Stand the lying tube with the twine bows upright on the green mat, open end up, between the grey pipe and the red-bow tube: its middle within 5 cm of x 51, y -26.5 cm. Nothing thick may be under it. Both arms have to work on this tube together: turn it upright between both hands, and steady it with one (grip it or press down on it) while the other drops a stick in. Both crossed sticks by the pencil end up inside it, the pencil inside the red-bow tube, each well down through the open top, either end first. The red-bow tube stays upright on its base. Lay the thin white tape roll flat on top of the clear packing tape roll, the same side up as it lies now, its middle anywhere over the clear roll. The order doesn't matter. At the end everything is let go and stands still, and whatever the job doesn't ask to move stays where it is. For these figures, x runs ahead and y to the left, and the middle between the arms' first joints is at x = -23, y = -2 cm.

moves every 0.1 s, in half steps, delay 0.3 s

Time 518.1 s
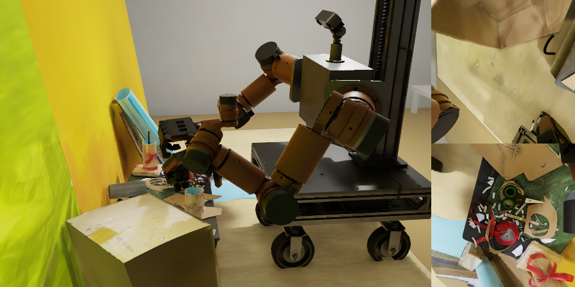C520 R452688718488599501595512472000e518652810 L491679624554580475421559519151e546659570

L500504498
L502504498
Re508508501 L500502498
Re508508501 L500504498
L500504498
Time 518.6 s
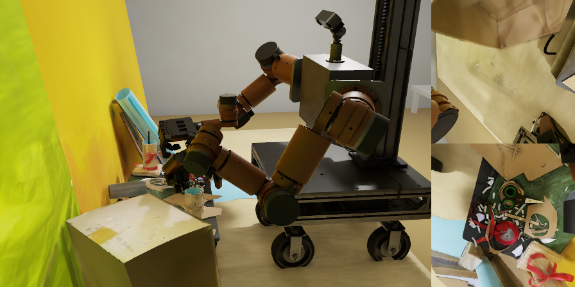C520 R452688718488599501595512472000e518652810 L492680623554580475421559519151e547659570

L500504500
L500504500
L500504498e499500488
Le499500488
hold
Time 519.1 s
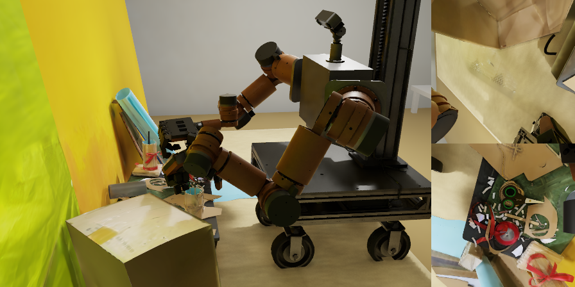C520 R452688718488599501595512472000e518653810 L492681623554580475421559519151e547660569

hold
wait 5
R500496496e500500500
R499488488500496504500e500500498
R497478476501490508500e498498498
R494468463501486512500e498498496
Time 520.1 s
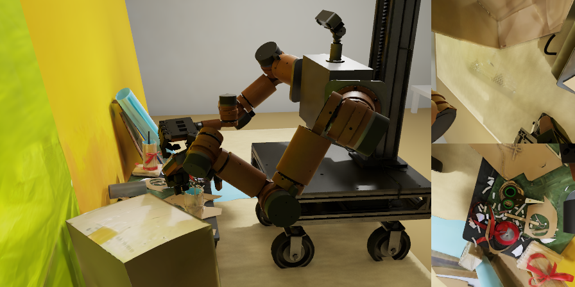C520 R452688718488599501595512472000e519653810 L492682622554580475421559519151e547660568

R495458453502482516500e501500494
R498450445504478521500e501500492
R501440436503474524500e499498492
R505434430505472529500e499498490
R512430427509470533500e499498488
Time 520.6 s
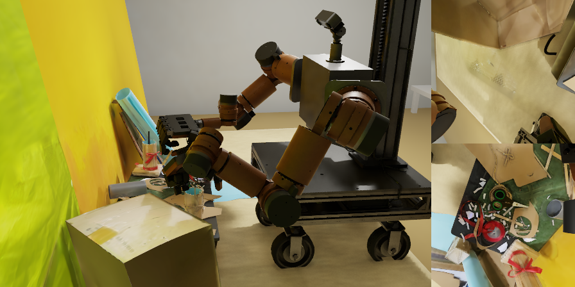C520 R451679708477597500596523485000e519653808 L492682622554580475421559519151e547660568

R520428426510468535500e499498486
R526428424512468537500e499496486
R534430425514468540500e500496484
R500500500500500500500
R500500500500500500500
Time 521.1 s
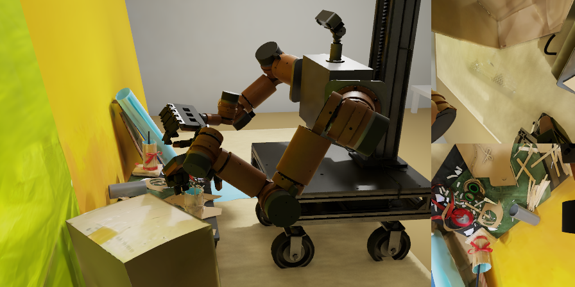C520 R455660688448586497584552515000e518652805 L492682622554580475421559519151e547660568

R514482477505490513500
R505490492502496504500
hold
hold
hold
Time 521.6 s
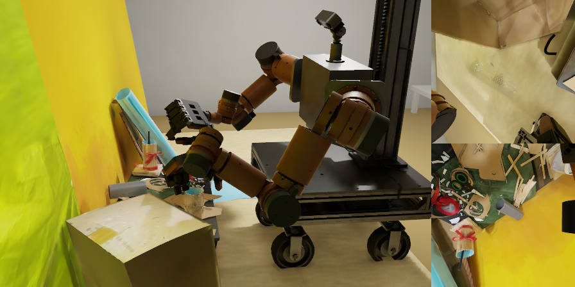C520 R458655682439579495576560525000e519652803 L492682622554580475421559519151e547660568

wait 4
R500512504499504494514 L500492504
R499522508497506488509 L497482508
R501520508497504488500 L497484506
R499516508497504490507 L495482510
R499516506497504492511 L495478514
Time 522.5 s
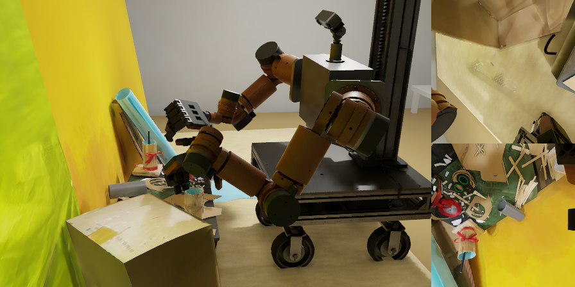C520 R458656683442581496578558523009e519652803 L492681623554580475421559519151e547659568

R501516506499504492500 L495476514
R501516508499504490500 L493476513
R499514506497504490500 L493474513
R499514506497504490500 L493474513
R501516506499504492500 L495478514
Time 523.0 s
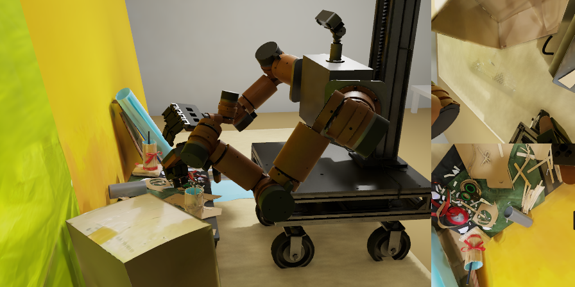C520 R458661685449586496584550519019e520654803 L490675626554580475421559519151e543656571

R501514506499504492512 L497476508
R501514506497502492512 L498472502
R499514506497502492500 L496472500
R499516508499504492500 L496472500
R499514506499504492500 L498472500
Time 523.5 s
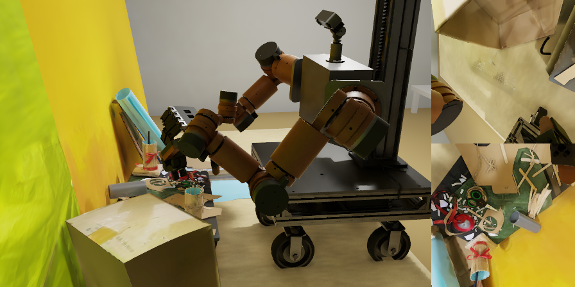C520 R458665687457590496589543515030e521655803 L489669629554580475422559519151e540652573

R499514506497504490500 L498472500
R499516506497504490500 L496472500
R502512504499502494500 L498478500
R502510504499502494512 L500480496
R499512506499504492512 L501476492e493488513
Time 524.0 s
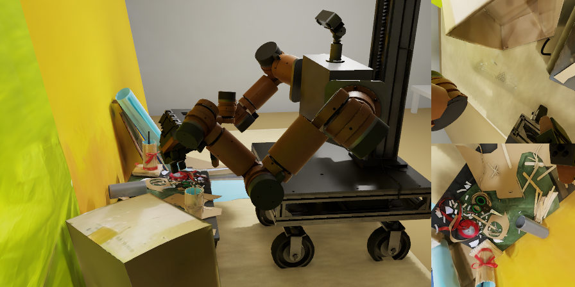C520 R458669688465593495593536511031e522655803 L489661628554580475422559519151e536647574

R499514506499504492500 L499474490e492486515
R501514506499504492500 L501472492
R501514506499504492500 L501472490
R499514506497504492500 L501474490
R499516506497504492500 L501474490
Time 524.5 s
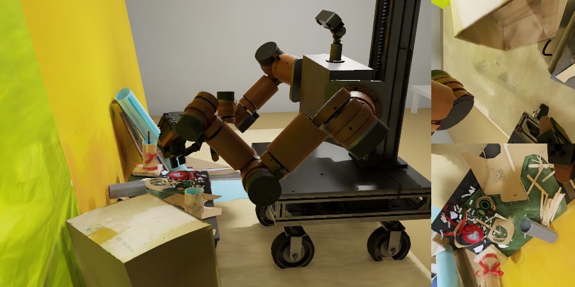C520 R458672690471596495595529507044e522656803 L489655627554580475422559519150e534644576

R499512506499502494500 L499480492
R499512506499502492511 L499482488502502502500
R499514506499504492511 L502482480e495494506
R499514506499504492500 L502482478e495494506
R501514506497504492500 L502480482502500502500
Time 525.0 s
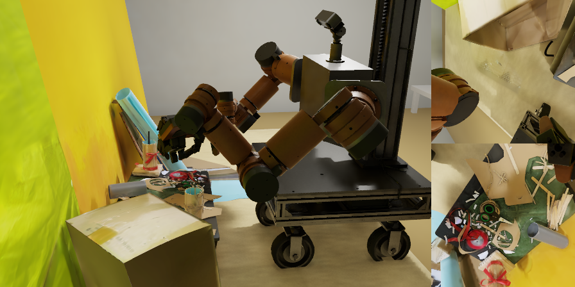C520 R458676691478597494597522504047e523657803 L489649624554580475421559519150e531640575

R499514506497504492500 L502480480
R501516506499502492500 L502482480
R499514506499504492500 L502482480502500502500
R499510506499504492500 L502486484
R502510504499502494512 L500492482502502502500
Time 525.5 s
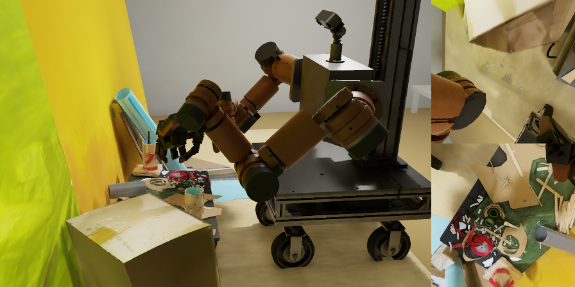C520 R458679693486599492599514500055e524657803 L490644618553581475421558520150e530638574

R499512506497502492512 L503492474502502504500
R499516508497504492500 L503494472
R499514508499504492500 L501496474502500502500
R501514506499504492500 L503494474502500504500
R499514506499504492500 L503494472502502504500
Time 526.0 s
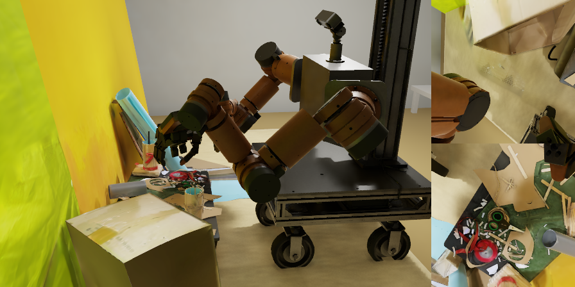C520 R458683695493599491600507497067e524657804 L491641613550583476420555522150e529637570

R499516506499504492500 L503494472e500502466
R500510504499502494500 L502496478502500502500e500502466
R500514504497502492511 L500498476
R497516508497504492511 L503496474502500502500
R499518508499504492500 L503496474504502504500
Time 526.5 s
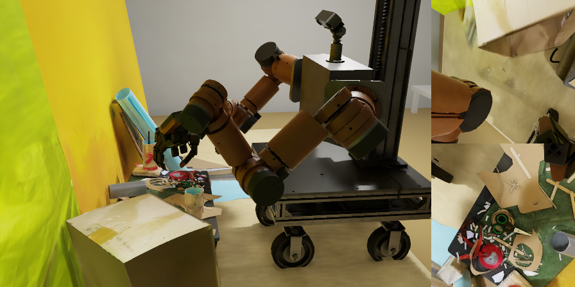C520 R458686696500599490600499494066e524658804 L491639606548585477418553524151e528637564

R499518506499504492500 L503496472
R497518506499504492500 L503496472502500502500e504502460
R499518506499504492500 L503496472e505502456
R499518506497504492500 L503498470502502504500
R499514506497502492500 L502498478
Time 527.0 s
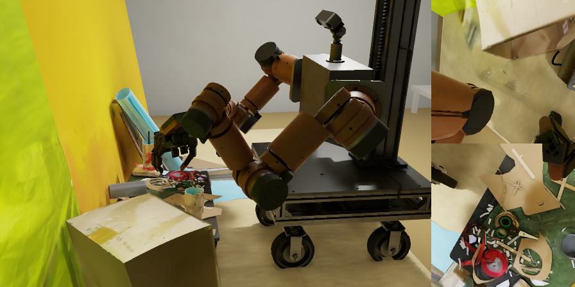C520 R457691698508599488599491490078e524658804 L492638599545586478417550526151e529638559

R497518506499502494508e512510497 L502498478
R493524505499502494508e515512493 L503496474502500502500
R496528504499502494500 L503496472e508502461
R496526504501502494500 L503496472502500504500e511500455
R496526504499502494500 L503498470
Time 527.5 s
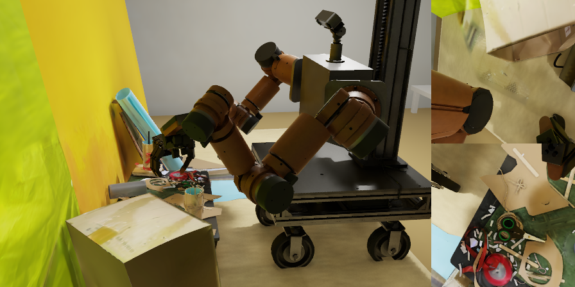C520 R457695699513598486598485488083e526659804 L493637593543588479416548527151e529638552

R494526503499504494500 L501498472502502502500
R495528506499504494500 L501496474504502502500
R498520504 L502496478e509500469
R496522502 L501498490e509498469
R492524499
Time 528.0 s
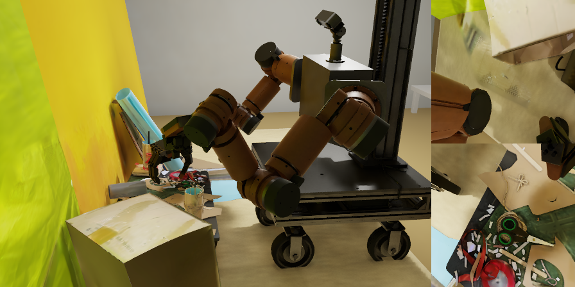C520 R455702700519597484597479486085e527660803 L494636585540589480415545529151e531638545

R492524501
R494522501
R494520499
R494518499
R496516500 Le506500485
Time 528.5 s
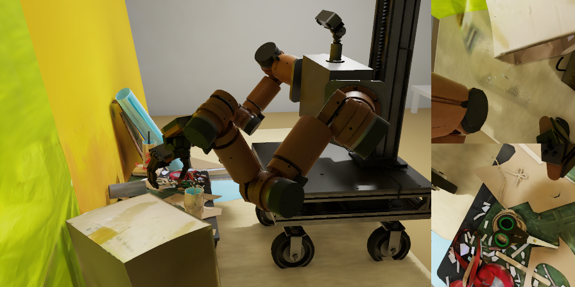C520 R454709701520597483596477485085e528661802 L494636583540590481415544529151e532638540

R496514500 Le506500483
R496514500
R496512500
R498508500
R498508500
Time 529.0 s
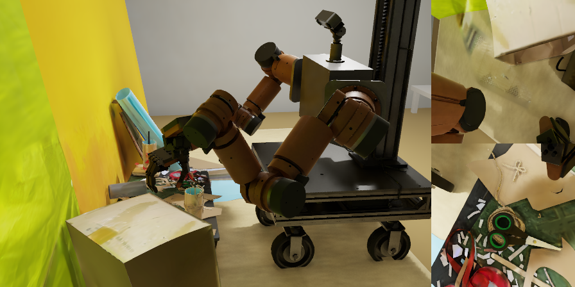C520 R452713701520597483596477485085e529661801 L494636583540590481415544529151e533638538

R498508500
R498508500
R496508500e490492497
R496506500e488490499
R496506500
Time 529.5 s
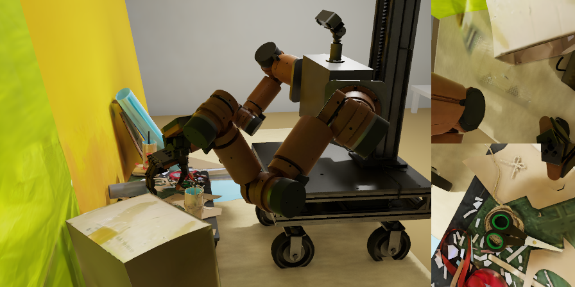C520 R452715701520597483596477485085e529661800 L494636583540590481415544529151e533638538

R498506500
R500504500
R500504500
R498506500
R498506500
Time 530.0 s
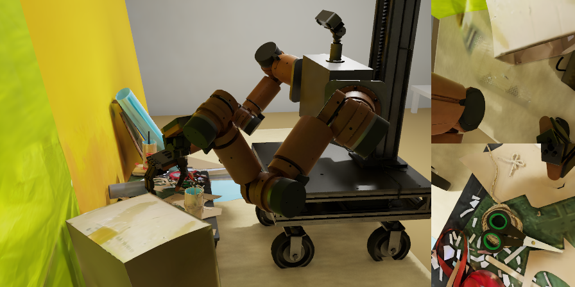C520 R451717700520597483596477485085e528660799 L494636583540590481415544529151e533638538

R498504498
R498504498
R500504500
R500504500e490492501 Le505500490
R498506500e488490499 Le505500490
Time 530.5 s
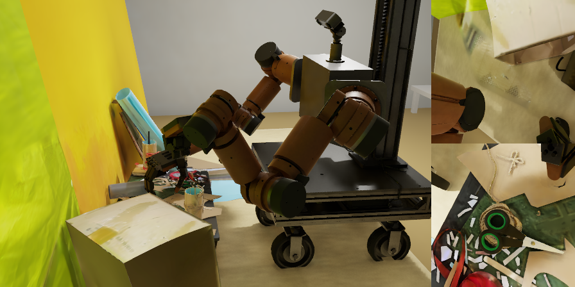C520 R450718700520597483596477485085e528660798 L494636583540590481415544529151e533638538

R496504502
hold
hold
hold
hold
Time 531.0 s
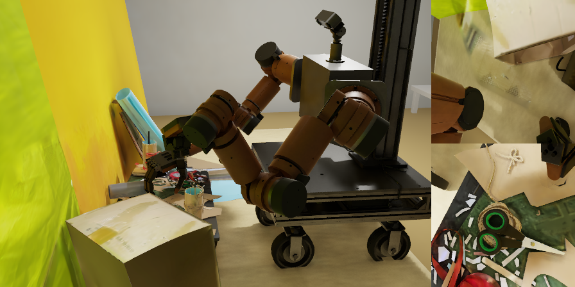C520 R450719700520597483596477485085e526659798 L494636583540590481415544529151e533638537

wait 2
R498506500
R494510497500500498500
R494508497
R496506500
R498508500
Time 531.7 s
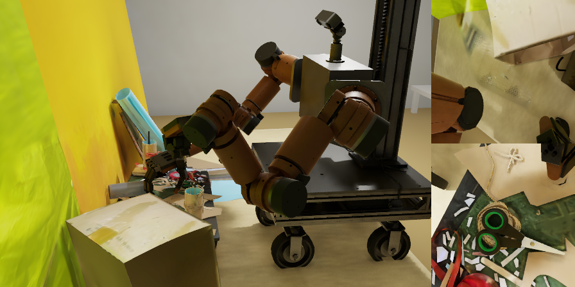C520 R450720700520596483596477485085e526659798 L494636583540590481415544529151e534638537

R500504500
hold
R504500502
R506500505
R506500503
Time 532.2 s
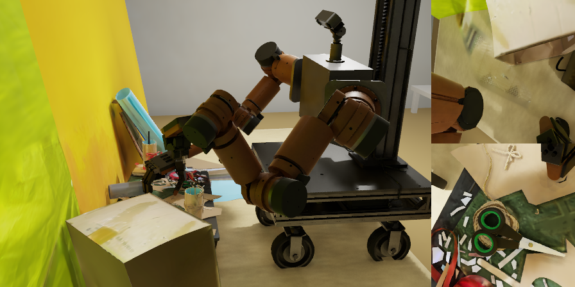C520 R449721700521596483596477485085e526658797 L494636583540590481415544529151e534638537

R506500503
R506500505e493494507
R506502505e491494507
R504502504
R504500502
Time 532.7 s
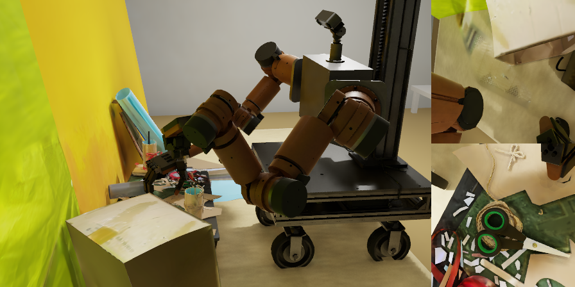C520 R450721700521596483596477485085e527659798 L494636583540590481415544529151e534638537

R504500502
R504500502
R504500502
R506500503
R504500502
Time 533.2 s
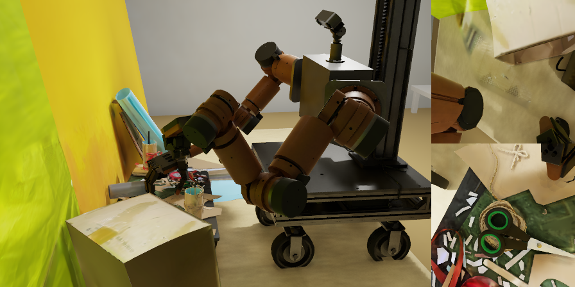C520 R451721701521596483596477485085e526658799 L494636583540590481415544529151e534638537

R504500502
R504500502
R504502502
R504500502
R504500502
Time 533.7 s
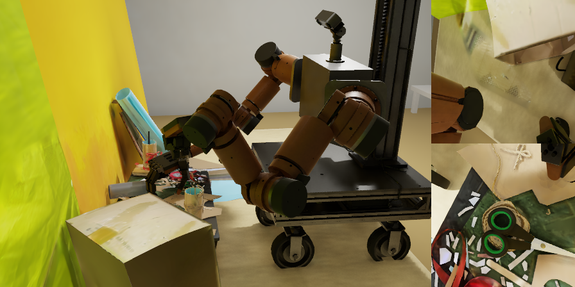C520 R453721702521596483596477485085e526659800 L494636583540590481415544529151e534638537

hold
hold
hold
hold
hold
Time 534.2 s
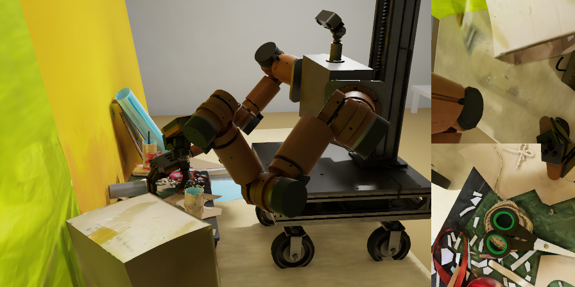C520 R453721702521596483596477485085e527659801 L494636583540590481415544529151e534638537

R502492500
R502484502
R500454504
R499426508
R487418509500504502500
R473420509500506502500
R471452505498506500500
R474484503498506500500
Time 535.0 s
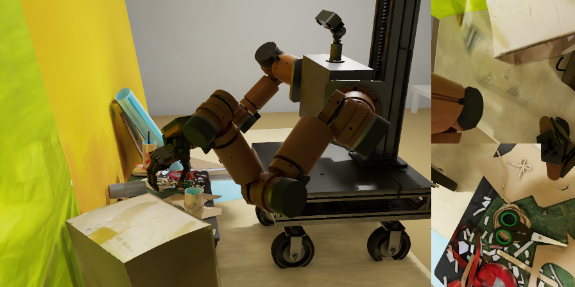C520 R453710704521597484596477485085e523657805 L494636583540590481415544529151e534638537

R478498502500506500500e508508483
R480498500e512510483
R486500499498504498500
R484498500
R486498501500504500500
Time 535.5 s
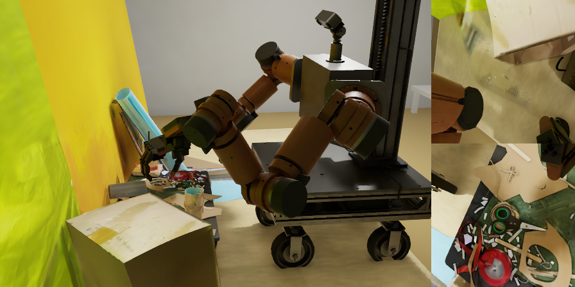C520 R446702705519597483595477480085e521655804 L494636583540590481415544529151e534638537

R488498501e507506487
R488498499500502500500e509508487
R490500499
R492500499500502500500
R494500499
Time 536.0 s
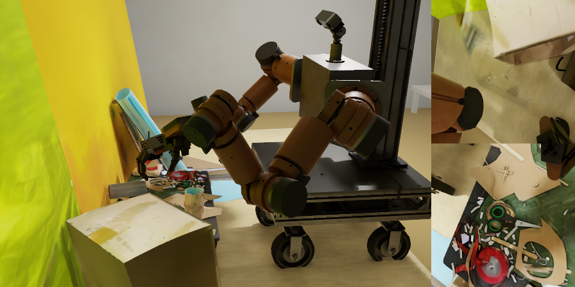C520 R442701705519597482595477477085e521655801 L494636583540590481415544529151e534638537

R494500499
R494502499500502500500
R494504499e509508489
R496504500e511508491
R498504500
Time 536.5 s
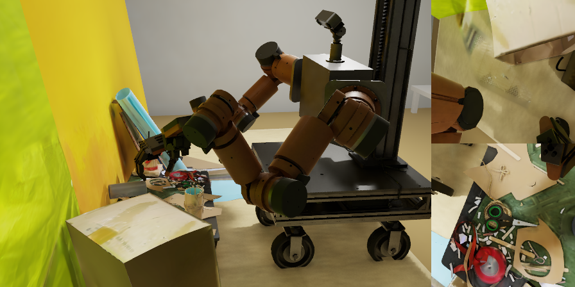C520 R440701705519597482594477475085e522655800 L494636583540590481415544529151e534638537

R496504500500502500500
R496502500
R498502500
R496502500
R496504500
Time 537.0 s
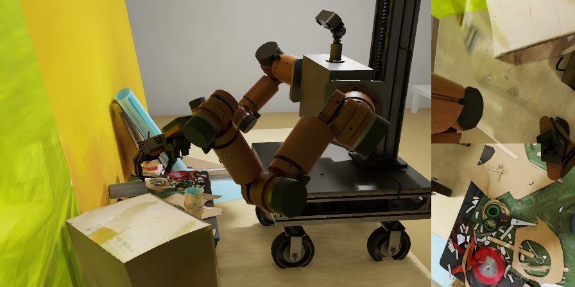C520 R439702705518597482594477474085e523656798 L494636583540590481415544529151e534638537

R496504500500502500500
R496502502
R498502500
R496502500
R496502500
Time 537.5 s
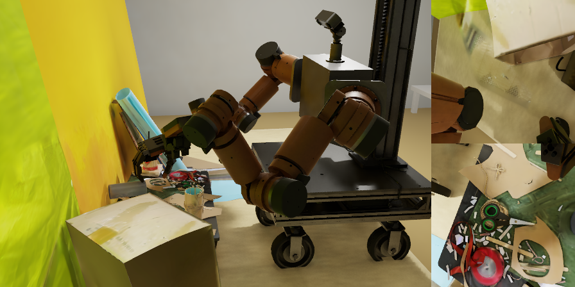C520 R438703706518597481594477473085e523656797 L494636583540590481415544529151e534638537

hold
hold
hold
hold
R500502500
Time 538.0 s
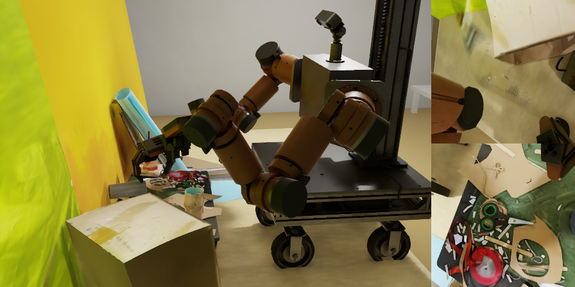C520 R437704706518597481594477473085e523656797 L494636583540590481415544529151e534638537

R500504500
R500504500
R500504500
R500504500
R500506500
R500506500
R502504500
R502504500
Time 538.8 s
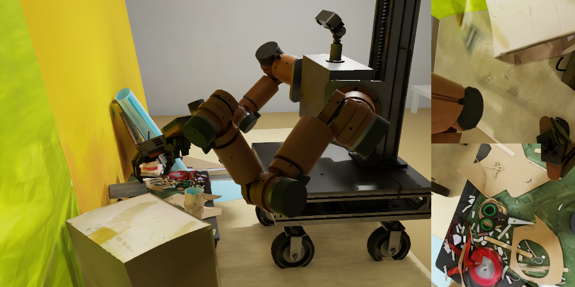C520 R437705706518597481594477473085e523656797 L494636583540590481415544529151e534638537

R500504500
R500504500
R500506500
R500506500
R500500500
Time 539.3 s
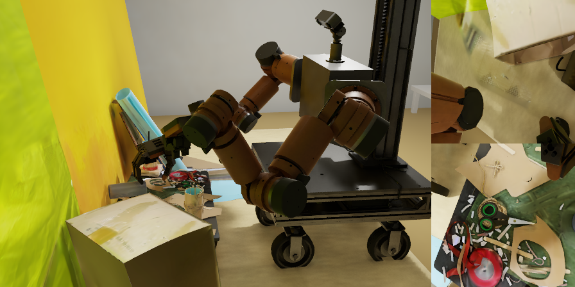C520 R437706706518597481594477473085e523656796 L494636583540590481415544529151e534638537

R500500500
hold
hold
hold
hold
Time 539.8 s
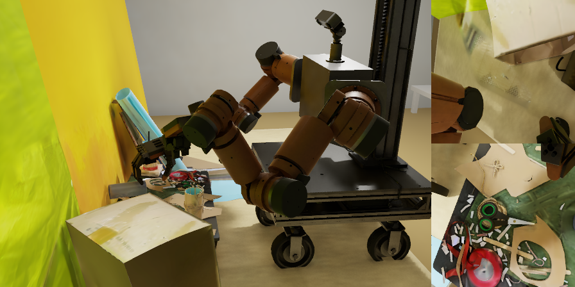C520 R437706705518597481594477473085e523656796 L494636583540590481415544529151e534638537

R500502500
R504502500
R508502503
R506500503
R506500503
R506500503
R506500503
R506500501
R504500500
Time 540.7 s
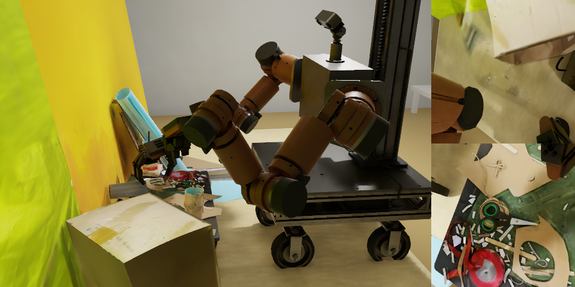C520 R439707706518597481594477473085e524657797 L494636583540590481415544529151e534638537

R504500500
R504500502
R504500502
R506500501
R506500501
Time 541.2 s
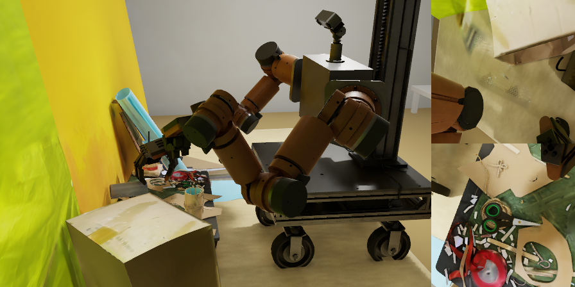C520 R440707706518597481594477473085e525658798 L494636583540590481415544529151e534638537

R504500502
hold
R504500500
R504500500
R504500502
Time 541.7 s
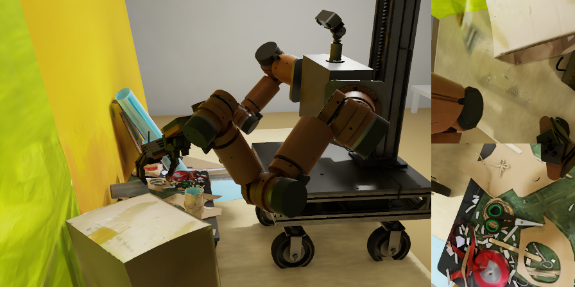C520 R441707707518597481594477473085e525658799 L494636583540590481415544529151e534638537

R504500502
R504500500
hold
hold
hold
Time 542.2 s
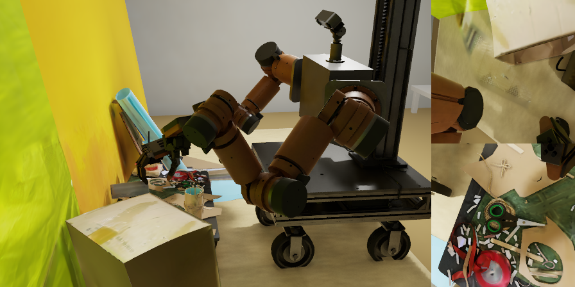C520 R442707707518597481594477473085e526659799 L494636583540590481415544529151e534638537

hold
R500490500
R500480500
R513462493500500500509
R528448485500500500509
R536442480498500500514
R541440476498500500511
